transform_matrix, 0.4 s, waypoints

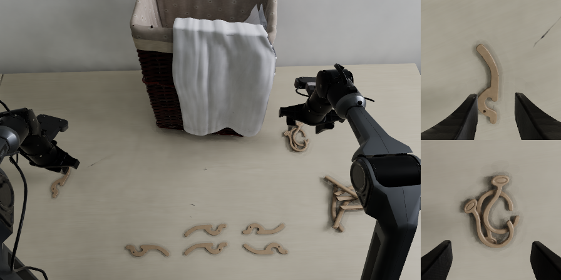R 458 -263 86, 7 1 -100, -10 -100 -1, 70. L 345 397 62, 0 0 -100, -27 -96 0, 33. Camera -2 3 855, 48 -1 -88, 0 -100 1
right matrix: 0.993 -0.098 0.067 0.458 -0.099 -0.995 0.006 -0.263 0.066 -0.013 -0.998 0.086; gripper: 0.070
left matrix: 0.963 -0.270 0.001 0.345 -0.270 -0.963 0.003 0.397 0.000 -0.003 -1.000 0.062; gripper: 0.033

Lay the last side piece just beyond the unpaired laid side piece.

right matrix: 0.993 -0.097 0.067 0.458 -0.098 -0.995 0.005 -0.263 0.066 -0.012 -0.998 0.086
left matrix: 0.958 -0.287 0.011 0.345 -0.287 -0.958 0.003 0.397 0.010 -0.006 -1.000 0.009; gripper: 0.022
